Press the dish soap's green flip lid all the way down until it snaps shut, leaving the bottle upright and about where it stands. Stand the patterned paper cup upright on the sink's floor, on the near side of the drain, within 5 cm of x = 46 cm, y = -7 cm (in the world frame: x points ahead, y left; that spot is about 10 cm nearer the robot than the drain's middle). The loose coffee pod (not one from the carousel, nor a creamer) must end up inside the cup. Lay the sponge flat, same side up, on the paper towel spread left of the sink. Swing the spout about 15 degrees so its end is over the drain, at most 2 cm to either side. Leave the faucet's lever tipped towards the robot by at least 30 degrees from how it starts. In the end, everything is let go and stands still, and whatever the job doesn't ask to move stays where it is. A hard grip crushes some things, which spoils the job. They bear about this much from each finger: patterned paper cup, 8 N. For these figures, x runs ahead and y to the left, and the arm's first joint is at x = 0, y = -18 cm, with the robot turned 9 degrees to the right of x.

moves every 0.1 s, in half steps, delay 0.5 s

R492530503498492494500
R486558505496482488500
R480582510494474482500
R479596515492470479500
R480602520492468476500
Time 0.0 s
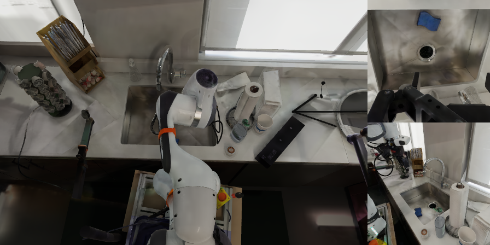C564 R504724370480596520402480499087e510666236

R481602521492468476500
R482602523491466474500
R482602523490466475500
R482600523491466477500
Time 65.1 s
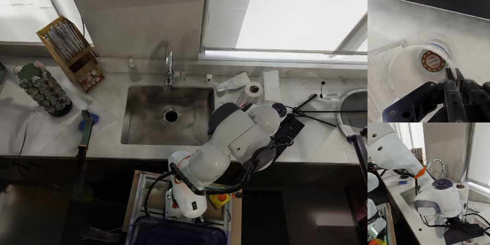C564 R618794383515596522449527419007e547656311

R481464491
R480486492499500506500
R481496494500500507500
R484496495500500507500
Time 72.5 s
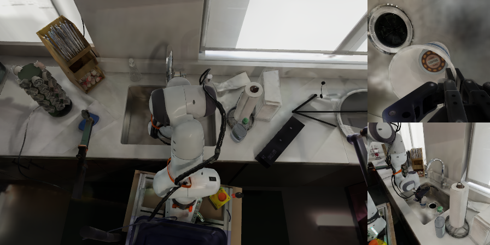C564 R489826395494599512526513404007e505664345

R494536519
R496536518
R496534518
R496528518
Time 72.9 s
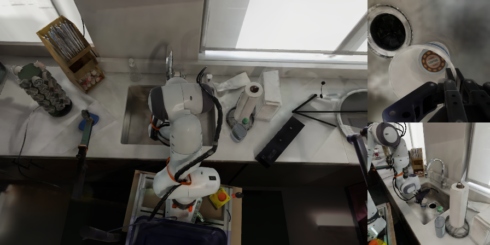C564 R489832396494599512526513404007e504668350

R496522518
R497518517
R496514515
R497512512
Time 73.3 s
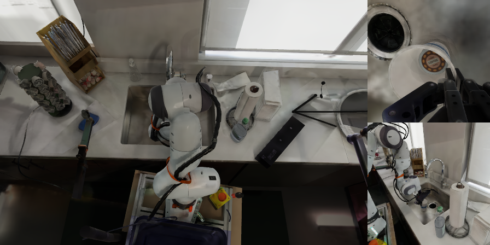C564 R489835396494599512526513404007e503671352

R496510508
R498506504
hold
hold
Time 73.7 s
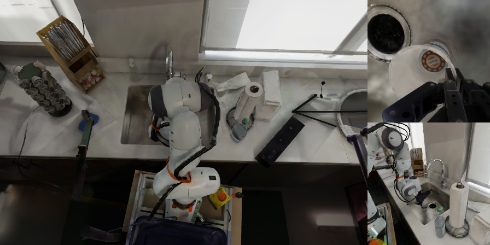C564 R489836397495599513525514404007e502673354

hold
hold
hold
hold
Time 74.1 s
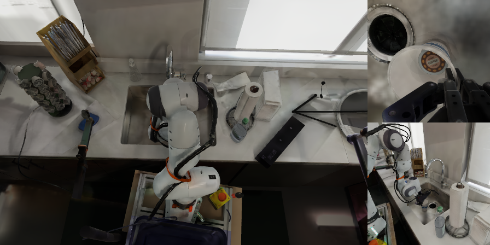C564 R488838398495599515525515404007e501675355

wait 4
R500498497498498501528
R500498497498498501528
R503448493498500501525
R503400488498500501515
R502356469497500500540
R501328447497500500540
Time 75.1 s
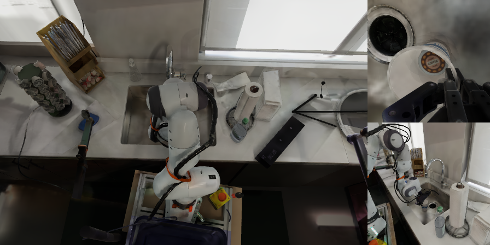C564 R488838398495599515525515404010e501674355

R502360444497500500540
R501370430497500500540
R504382423496500501531
R503416436496502501521
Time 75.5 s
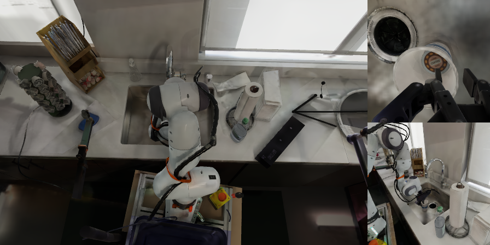C564 R489831400495599515525516404038e502669349

R506442454497502500512
R507470468
R505488476
R502498482
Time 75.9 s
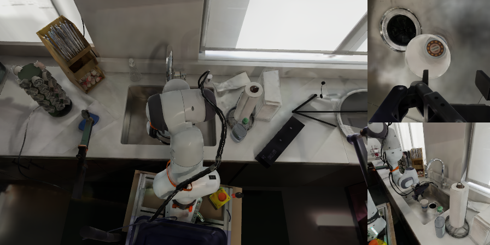C564 R488812394495599516525516405076e505655332

R501500484
R500498490
R500496493
R498496497
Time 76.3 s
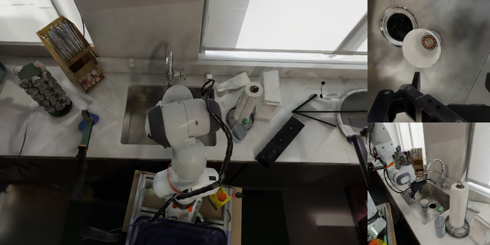C564 R489805390495599516525517405087e506649321

R499496498
hold
hold
hold
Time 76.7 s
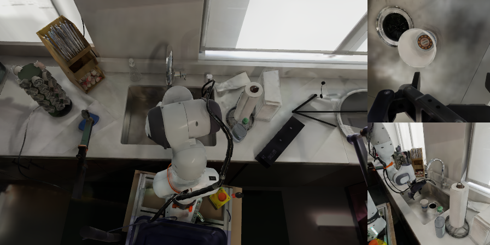C564 R489806389495599514525515404087e506649320

hold
hold
hold
hold
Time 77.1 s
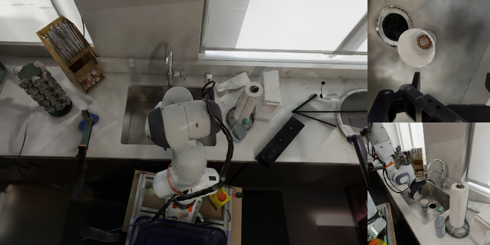C564 R489805388495599514524515404087e506649320

hold
hold
hold
hold
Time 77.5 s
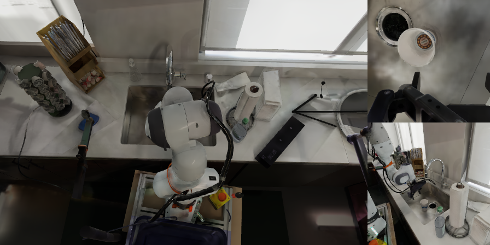C564 R489805388495599514524515404087e506649319

hold
hold
hold
hold
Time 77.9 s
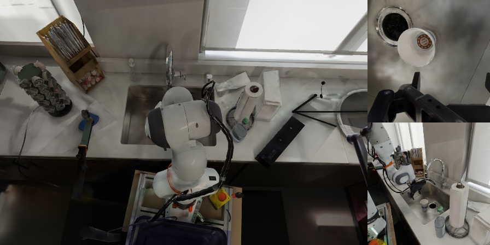C564 R489805388495599514524515404087e506649319

hold
hold
hold
hold
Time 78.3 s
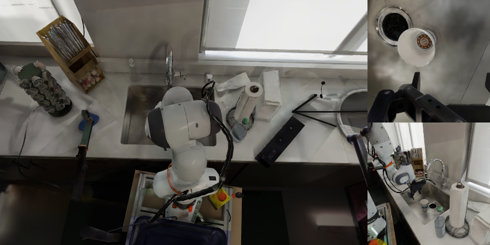C564 R489805388495599514524515404087e506649319

done
